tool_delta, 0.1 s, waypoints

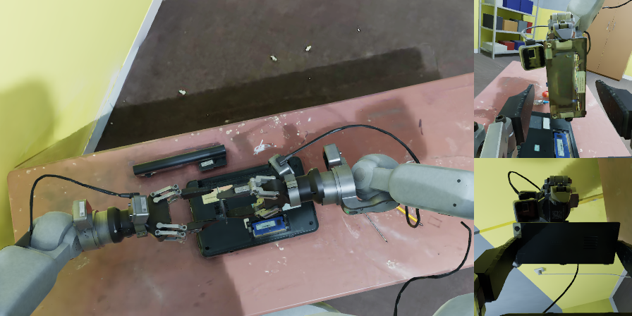R -28 1045 161, -98 6 -20, 11 96 -24, 88. L -48 1045 162, 98 0 19, 18 -26 -95, 56. Camera 1238, 0 97 24, 100 0 0

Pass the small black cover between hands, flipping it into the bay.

R497519463456499500489 L512495432521491495499
